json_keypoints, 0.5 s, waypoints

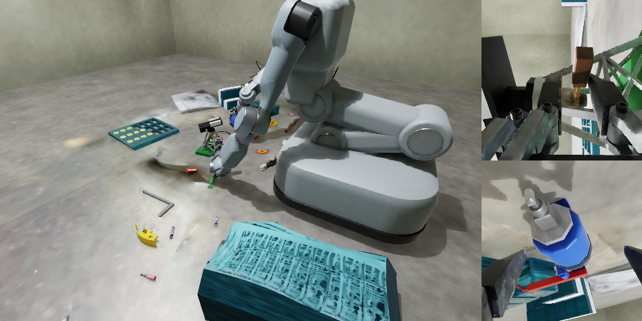R 519 -292 104, 51 -44 -74, 78 60 18, 84. L 467 17 100, 61 -79 1, -1 -2 -100, 22. Camera -277 1069 770, 41 -73 -54, -87 -49 1
{"right": {"points": [458.0, -238.2, 192.2, 478.2, -322.8, 94.5, 559.7, -260.2, 112.9]}, "left": {"points": [393.2, 111.5, 98.1, 466.9, 16.4, 78.8, 467.1, 17.3, 120.5]}}

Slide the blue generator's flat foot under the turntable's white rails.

{"right": {"points": [446.1, -249.0, 155.3, 486.2, -348.0, 79.5, 556.2, -270.2, 87.7]}, "left": {"points": [392.6, 111.5, 97.6, 465.2, 15.8, 77.5, 465.4, 16.4, 119.7]}}
